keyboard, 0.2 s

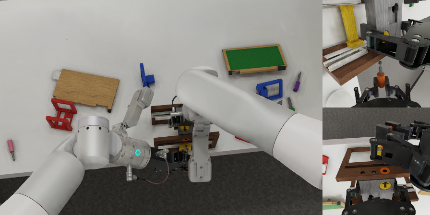R 66 971 368, -3 99 16, -99 -1 -10, 58. L 57 973 269, 71 70 2, 70 -71 5, 12. Camera 1060, 0 92 39, 100 0 0

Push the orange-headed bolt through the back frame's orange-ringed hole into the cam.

R> x41 L> r2 w5 k1 x12
